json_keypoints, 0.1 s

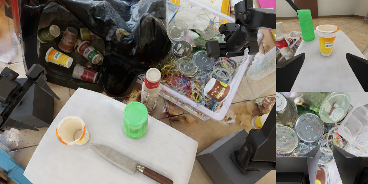R 389 -305 140, 8 2 -100, 34 -94 1, 26. L -44 183 344, -20 -93 -31, -98 21 -1, 86. Camera -119 -71 860, 35 8 -93, 26 -97 2
{"right": {"points": [380.4, -307.5, 260.0, 381.7, -283.8, 140.1, 397.3, -326.8, 140.5]}, "left": {"points": [-19.7, 294.8, 381.5, -95.4, 194.4, 344.1, 8.2, 172.0, 344.9]}}

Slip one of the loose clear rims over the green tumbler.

{"right": {"points": [383.8, -307.3, 247.3, 385.7, -283.9, 127.5, 401.2, -326.5, 128.0]}, "left": {"points": [-19.7, 295.0, 381.6, -95.4, 194.6, 344.1, 8.2, 172.2, 344.9]}}
